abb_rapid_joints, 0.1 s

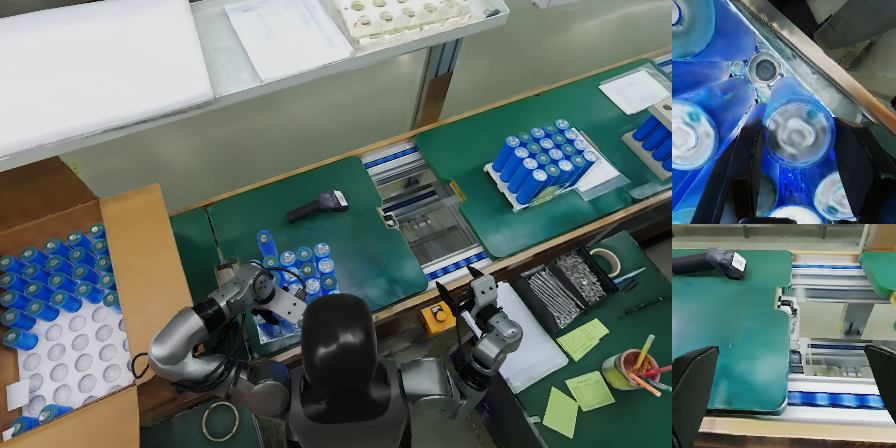R joints -8 -20 -58 -36 6 53 79, 238 -275 156, 88 38 -28, 38 -92 -3, 82. L joints -147 89 -129 -34 -38 12 -71, 182 134 142, -16 -22 -96, -83 55 1, 38. Camera -89 18 1059, 48 -2 -88, -7 -100 -1
T_ROB_R: MoveAbsJ [-7.7,-19.9,-58.3,-35.9,6.1,52.7,79.0], vmax, fine, tool0;
T_ROB_R: g_MoveTo 81.8;
T_ROB_L: MoveAbsJ [-146.9,88.9,-129.5,-33.7,-38.5,11.6,-71.3], vmax, fine, tool0;
T_ROB_L: g_MoveTo 37.6;

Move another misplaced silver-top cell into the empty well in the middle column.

T_ROB_L: MoveAbsJ [-149.5,89.5,-127.7,-33.3,-39.8,12.6,-74.9], vmax, fine, tool0;
T_ROB_L: g_MoveTo 21.7;
